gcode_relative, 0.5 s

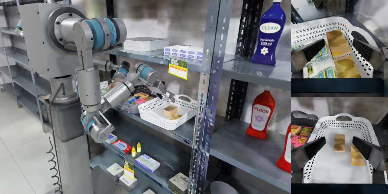R 503 -265 107, 74 12 -66, 16 -99 0, 79. L 521 291 54, 27 73 -63, 94 -34 0, 83. Camera -352 -954 551, 65 67 -37, 72 -69 1

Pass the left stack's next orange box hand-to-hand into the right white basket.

T1 G91 G1 X0.0 Y0.0 Z0.0 A0.0 B0.0 C0.0 S80.1
T2 G91 G1 X0.2 Y0.8 Z-0.5 A0.0 B0.0 C0.0 S51.3
